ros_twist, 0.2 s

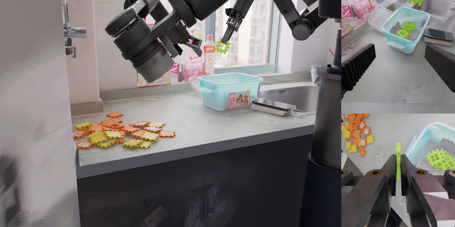R 496 -84 282, 20 44 -88, 29 -88 -38, 5. L 511 112 247, 14 -80 -59, -99 -17 0, 72. Camera -306 1113 409, 65 -71 -29, -74 -67 0

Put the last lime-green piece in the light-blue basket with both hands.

right_twist: {linear: {x: 0.001, y: -0.005, z: 0.014}, angular: {x: 0.00, y: 0.00, z: 0.00}}
right_gripper: {position: 0.002}
left_twist: {linear: {x: 0.000, y: 0.000, z: 0.000}, angular: {x: 0.00, y: 0.00, z: 0.00}}
left_gripper: {position: 0.074}
